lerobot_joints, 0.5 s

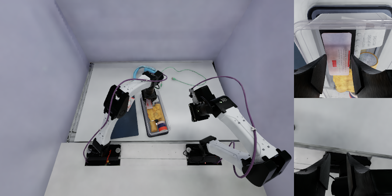R joints 22 57 54 -69 3 10, 154 -244 152, 29 6 -96, 21 -98 0, 29. L joints -41 129 110 -67 -11 -50, 331 27 56, 17 10 -98, 18 -98 -7, 43. Camera -114 37 846, 51 0 -86, 0 -100 0
{"right_j1.pos": 22.5, "right_j2.pos": 57.5, "right_j3.pos": 53.7, "right_j4.pos": -69.1, "right_j5.pos": 3.3, "right_j6.pos": 9.9, "right_grip.pos": 30, "left_j1.pos": -40.9, "left_j2.pos": 129.0, "left_j3.pos": 109.7, "left_j4.pos": -66.8, "left_j5.pos": -10.7, "left_j6.pos": -50.1, "left_grip.pos": 45}

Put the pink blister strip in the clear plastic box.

{"right_j1.pos": 22.5, "right_j2.pos": 57.5, "right_j3.pos": 53.7, "right_j4.pos": -69.1, "right_j5.pos": 3.3, "right_j6.pos": 9.9, "right_grip.pos": 29, "left_j1.pos": -40.4, "left_j2.pos": 128.4, "left_j3.pos": 109.8, "left_j4.pos": -66.1, "left_j5.pos": -12.6, "left_j6.pos": -50.5, "left_grip.pos": 31}
